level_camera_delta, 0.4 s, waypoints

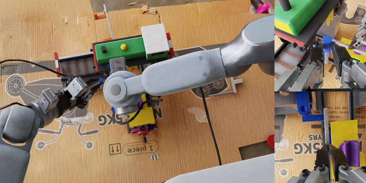R -46 1041 281, -3 98 22, 99 0 17, 6. L -119 966 302, 62 55 56, 64 5 -76, 14. Camera 1206, 0 96 27, 100 0 0

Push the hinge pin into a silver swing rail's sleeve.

R500500500500500500494 L518497518501495491486
